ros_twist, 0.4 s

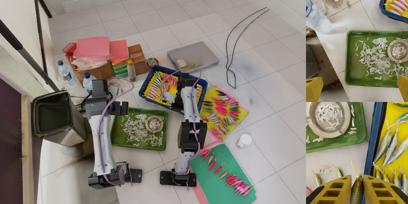R 368 -116 160, 3 16 -99, 97 -22 0, 16. L 267 199 308, 45 2 -89, 1 -100 -1, 94. Camera -84 -6 994, 50 2 -87, 6 -100 1

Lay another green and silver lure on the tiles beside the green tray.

right_twist: {linear: {x: -0.134, y: -0.053, z: -0.022}, angular: {x: 0.01, y: 0.03, z: 0.27}}
right_gripper: {position: 0.011}
left_twist: {linear: {x: 0.000, y: 0.000, z: 0.000}, angular: {x: 0.00, y: 0.00, z: 0.00}}
left_gripper: {position: 0.094}
